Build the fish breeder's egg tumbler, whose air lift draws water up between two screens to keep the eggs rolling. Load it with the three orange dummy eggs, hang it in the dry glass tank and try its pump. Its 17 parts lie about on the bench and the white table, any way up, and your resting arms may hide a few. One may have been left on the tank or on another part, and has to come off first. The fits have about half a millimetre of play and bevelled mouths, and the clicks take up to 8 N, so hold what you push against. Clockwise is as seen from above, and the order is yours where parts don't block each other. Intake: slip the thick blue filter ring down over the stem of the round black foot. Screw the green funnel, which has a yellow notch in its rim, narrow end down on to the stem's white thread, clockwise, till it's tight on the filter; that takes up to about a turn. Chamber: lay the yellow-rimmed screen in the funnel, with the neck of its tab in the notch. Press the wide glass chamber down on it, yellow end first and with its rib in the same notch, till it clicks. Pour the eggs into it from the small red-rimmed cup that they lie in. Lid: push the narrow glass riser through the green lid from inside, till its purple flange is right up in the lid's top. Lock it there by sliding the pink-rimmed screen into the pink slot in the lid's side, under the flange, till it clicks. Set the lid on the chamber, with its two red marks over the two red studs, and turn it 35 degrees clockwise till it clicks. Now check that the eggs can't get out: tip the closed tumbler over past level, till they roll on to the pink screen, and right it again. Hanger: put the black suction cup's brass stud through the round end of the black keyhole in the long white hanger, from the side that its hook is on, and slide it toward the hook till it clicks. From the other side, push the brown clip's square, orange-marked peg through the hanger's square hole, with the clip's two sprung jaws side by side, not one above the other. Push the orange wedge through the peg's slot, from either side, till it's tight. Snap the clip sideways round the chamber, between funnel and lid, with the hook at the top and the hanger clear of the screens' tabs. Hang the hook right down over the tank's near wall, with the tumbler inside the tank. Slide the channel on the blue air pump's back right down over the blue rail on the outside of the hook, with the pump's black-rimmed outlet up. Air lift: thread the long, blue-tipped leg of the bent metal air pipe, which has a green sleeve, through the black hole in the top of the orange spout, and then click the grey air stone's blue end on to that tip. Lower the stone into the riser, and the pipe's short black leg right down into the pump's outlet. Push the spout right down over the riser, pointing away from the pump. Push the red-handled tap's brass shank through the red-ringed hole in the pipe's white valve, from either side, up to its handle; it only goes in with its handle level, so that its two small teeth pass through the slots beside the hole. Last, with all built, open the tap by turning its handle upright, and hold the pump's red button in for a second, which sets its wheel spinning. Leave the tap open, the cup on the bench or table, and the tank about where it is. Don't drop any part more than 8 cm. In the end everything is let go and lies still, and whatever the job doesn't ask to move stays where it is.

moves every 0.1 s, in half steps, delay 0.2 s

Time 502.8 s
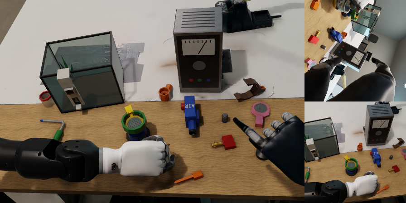C550 R527627327441538572453412508059e581616239 L479668346528570565592499461048e384632331

L502514495
L503514492
L503518494
L502516495
L502514495
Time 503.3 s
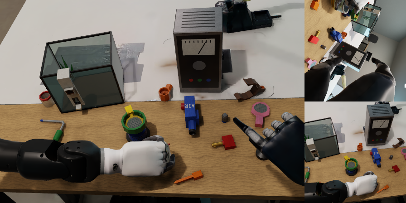C550 R527627327441538572453412508059e581616239 L479670346528570566592500461048e384633331

L501512493
L502508495
L501506493
L502504495
L502504495
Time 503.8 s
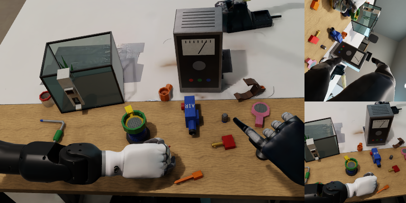C550 R527627327441538572453412508059e581616239 L479672346528570566592500461048e384634330

L502504495
L502504495
L500504496
L500504496
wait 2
L499500498500500500517
L499502498500500500517
L499502498500500500513
L500498500500500500505
hold
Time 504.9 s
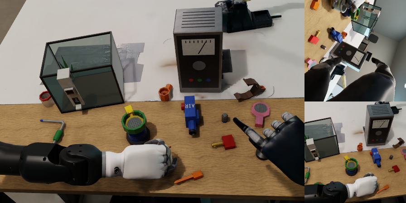C550 R527627327441538572453412508059e581616239 L479672346528570565592499461055e384634330

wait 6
L498496496
L495490491
L488474481499500498500
L480462474496498497500
L461446486491494491500
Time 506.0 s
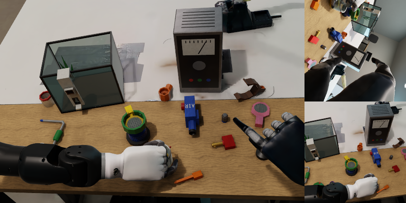C550 R527627327441538572453412508059e581616239 L479670343529570565592499461056e382633329

L448436500485490485500
L430430521481484481500
L423430529478482480500
L418432534479480477500
L418434534478480475500
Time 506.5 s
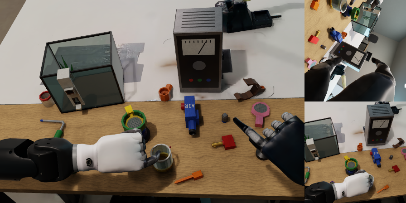C550 R527627327441538572453412508059e581616239 L467655343533575557594481471056e369627328

L417440530477482478500
L416442533477480478500
L416442533477480478500
L417444532477480478500
L417448532479480477500e437464449
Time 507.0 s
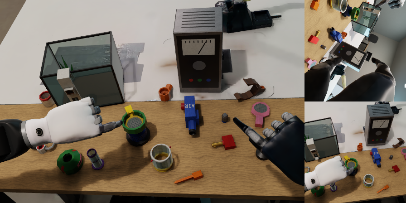C550 R527627327441538572453412508059e581616239 L449639350542578545590456492056e350617320

L417450532479480477500e441464448
L418456529475482479500
L417458530476480481500
L421460530479482482500
L432468525483484484500
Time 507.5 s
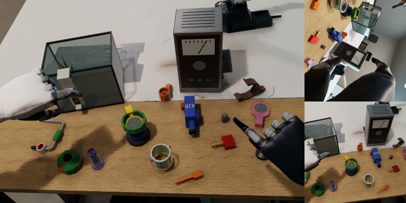C550 R527627327441538572453412508059e581616239 L431625356554577535577438516056e337608310

L445478520487486489500
L456484514488490490500
L462488513488492490500
L468488512492492493500
L473492509493494495500
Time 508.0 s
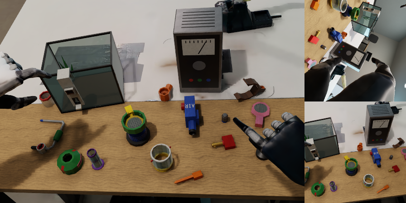C550 R527627327441538572453412508059e581616239 L419619360560574531567433532056e331601303

L479494507495496494500e493498486
L482494505495496496500e493502488
L484496504494496497500
L484498504494496497500
L483498507495496496500
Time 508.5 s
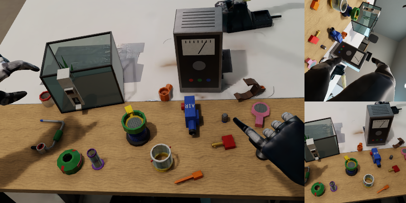C550 R527627327441538572453412508059e581616239 L415617362562572530562431537056e329599300

L487498505
L492498502
L496500500
hold
hold
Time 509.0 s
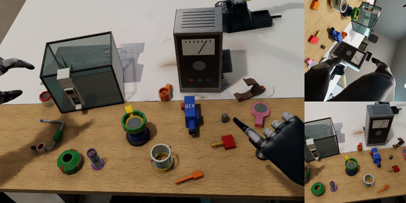C550 R527627327441538572453412508059e581616239 L413616363563572530561431540056e328598299

R495504503495500498500
R491508505490500498500
R483512507481498499500
R474520511475496500500
R469520514470496498500
R467522515468496499500
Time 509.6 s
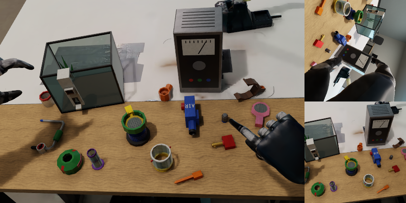C550 R525631328442546567452414517059e582616240 L412617363563572530560431540056e328598299

R465518514470494498500
R464520517470494498500
R461518516470494498500
R462518518470494498500
R462518518470492498500
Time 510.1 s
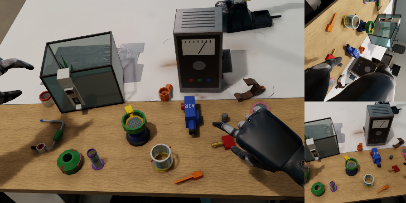C550 R518639332442567547450425545059e582615249 L412617363563572530560431540056e328598299

R460518519470494500500
R461518520470494500500
R461520520470494498500e489496565
R463518524470496498500e485494567
R463516524471496497500
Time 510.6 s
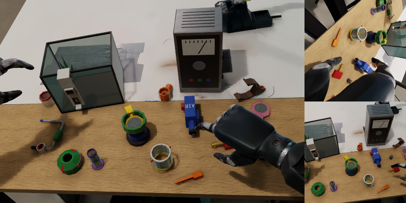C550 R509646335441578521448443563059e580616261 L412617363563572530560431540056e328598299

R463516524471494497500
R460520523470494500500
R461520525470496500500
R460520523468496499500
R460520523468494499500
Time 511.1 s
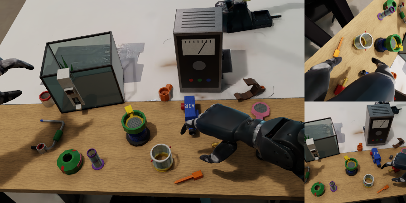C550 R502653340442581496445465576059e574616275 L412617363563572530560431540056e328598299

R461522525470494498500
R459520521471496497500
R462516518475496500500
R470512516482496500500
R478512514484496499500
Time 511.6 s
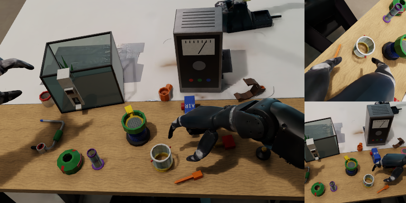C550 R494659345443577471443488581059e566617289 L412617363563572530560431540056e328598299

R480510508486496499500
R482506509488498499500
R483504507489498501500
R485506506491498500500
R487506505490498498500
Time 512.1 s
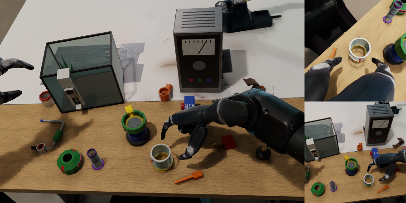C550 R490663347444573461442499581059e560618295 L412617363563572530560431540056e328598299

R487506505490498498500
R489502506
R493498504
hold
hold
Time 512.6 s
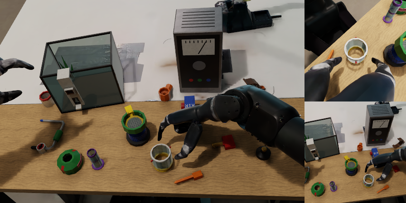C550 R488664348445571457441504581059e557618298 L412617363563572530560431540056e328598299

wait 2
R496502497
R495508496
R492516493
R491522491
R493522490
R494520492
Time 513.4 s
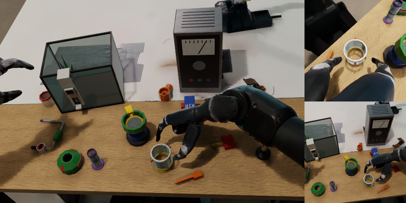C550 R487666348445571456441504580060e556619299 L412617363563572530560431540056e328598299

R495518494
R495518494
R494518492
R495516494
R495514494
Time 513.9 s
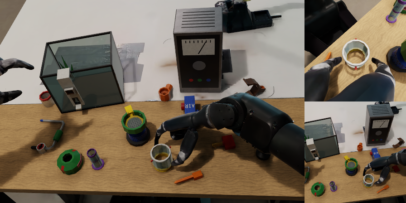C550 R486669346445571456440504580060e555621298 L412617363563572530560431540056e328598299

R498510496
R499506498
R500506500500500500460
R500506500500500500460
R500504500500500500460
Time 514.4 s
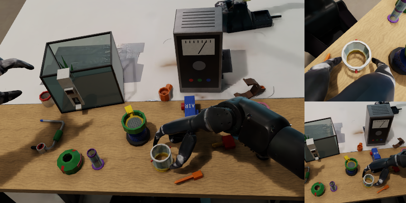C550 R485670345445571456440504580048e555622298 L412617363563572530560431540056e328598299

R502504499500500500460
R502504499500500500460
hold
hold
hold
